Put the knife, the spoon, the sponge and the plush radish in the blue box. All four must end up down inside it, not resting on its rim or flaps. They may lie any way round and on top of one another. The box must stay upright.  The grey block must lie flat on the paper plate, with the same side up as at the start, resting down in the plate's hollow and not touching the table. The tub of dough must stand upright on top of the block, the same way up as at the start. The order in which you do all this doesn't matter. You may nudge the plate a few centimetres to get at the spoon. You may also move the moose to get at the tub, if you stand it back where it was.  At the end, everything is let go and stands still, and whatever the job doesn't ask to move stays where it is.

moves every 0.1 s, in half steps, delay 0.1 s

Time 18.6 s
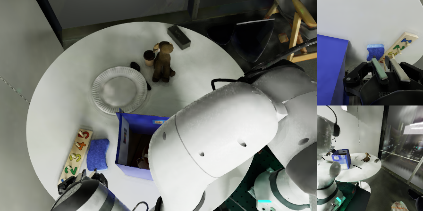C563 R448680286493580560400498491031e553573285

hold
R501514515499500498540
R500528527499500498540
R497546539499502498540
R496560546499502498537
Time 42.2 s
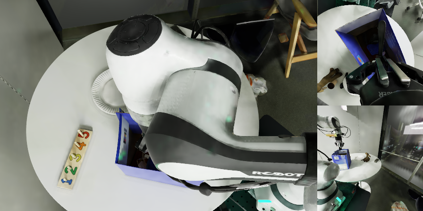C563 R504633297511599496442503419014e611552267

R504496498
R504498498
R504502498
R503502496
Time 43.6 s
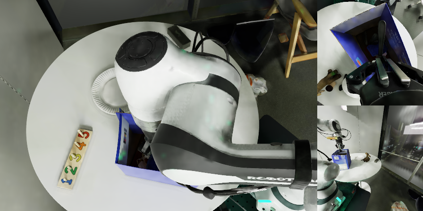C563 R505642297510599497442503419014e611552267

R495620494
R495618494
R493614495
R493612495
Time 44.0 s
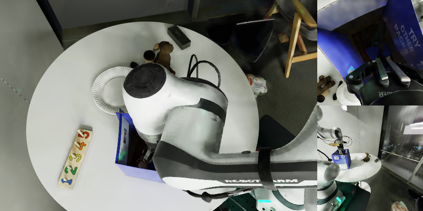C563 R505660297510599496442503418014e607551269

R493594495
R491578495
R492548497
R490526498
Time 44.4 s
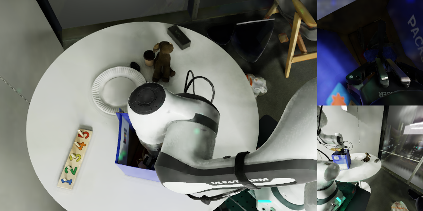C563 R505674297510599496443502418014e601551273

R492510497
R492506497
R492504497
R492504497
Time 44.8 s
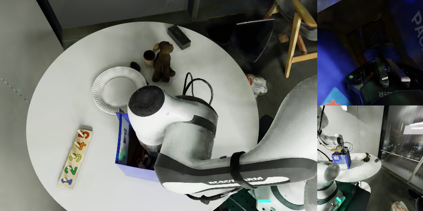C563 R505675297510599496444502417014e600551273

R493504499
R494504501
R495502503
R495502503
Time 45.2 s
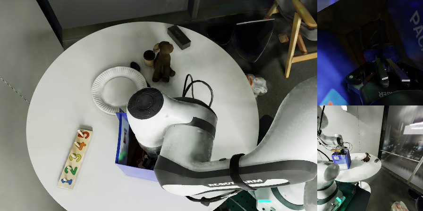C563 R505676296510599496443503418014e599551273

R496502502
hold
hold
hold
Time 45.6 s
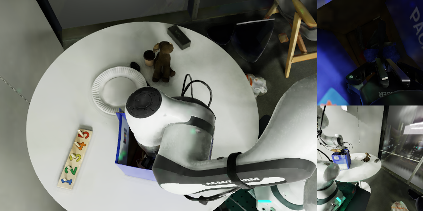C563 R504676296510599496442503419014e598552274

hold
hold
R502500499500500500514
R502498499500500500513
R502498499500500500513
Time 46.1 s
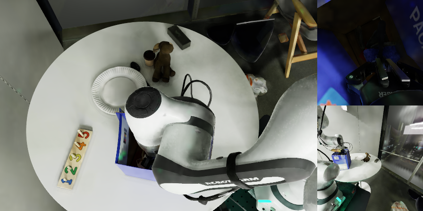C563 R504676296511599496442503419018e598552274

R502498499500500500507
hold
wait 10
R500472500
R502450499
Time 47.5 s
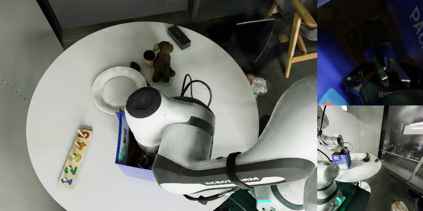C563 R504676296510599496442503419028e599552274

R502410499
R504382498
R504362498
R505356497
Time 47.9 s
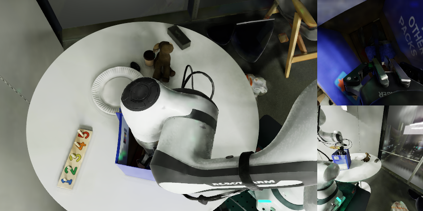C563 R503664297511599498442504419028e603551271

R504358496
R504364496494500501500
R502388499493500499500
R498410505493502499500
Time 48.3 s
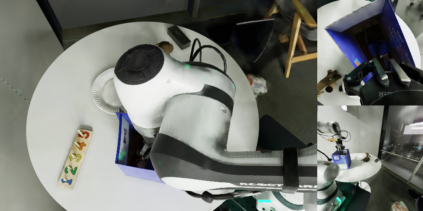C563 R504642297510599499441505419028e610552267

R487436542494512501500
R479452575494524501500
R468472621496540500500
R459488652497550499500
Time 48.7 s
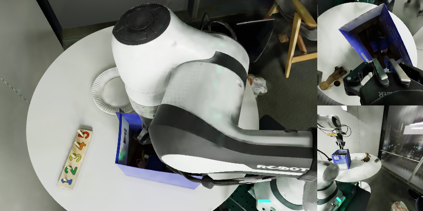C563 R503630303508600499435504424028e611552267

R451514667499556498500
R443534673499558498500
R436556670500558500500
R431570668500558500500
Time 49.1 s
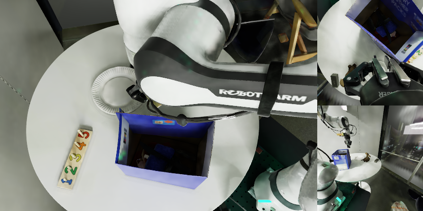C563 R499630327506600499416504446028e602551274

R430586661501558502500
R431594659501558502500
R434602655501556502500
R436606654501556502500
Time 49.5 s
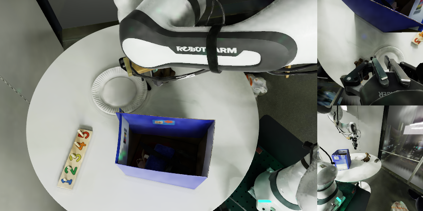C563 R493640351504600499404504474028e590554288

R436612654501554502500
R435614653503554501500
R437620652503554501500
R437624649501554502500
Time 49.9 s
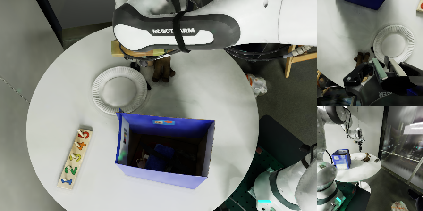C563 R486653372503600499400503502028e579561302

R440630641501550502500
R444634635501546502500
R454626601501534502500
R462614572501522502500
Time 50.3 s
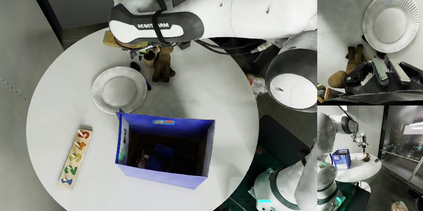C563 R481669392502600500404502527028e569573315

R471580541501512502500
R477550520500506500500
R483526511
R487518506
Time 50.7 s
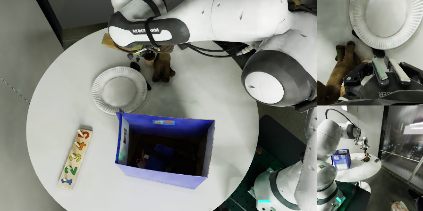C563 R478679398501600500406501534028e564581321

R492518502
R495522498
R495524498
R497518499
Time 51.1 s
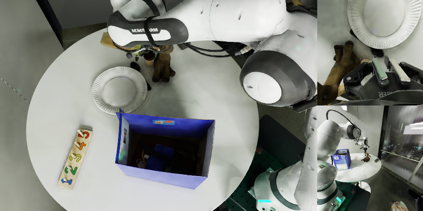C563 R477680399501600500406501535028e563582321

R498510501
hold
R500496500
R500494500
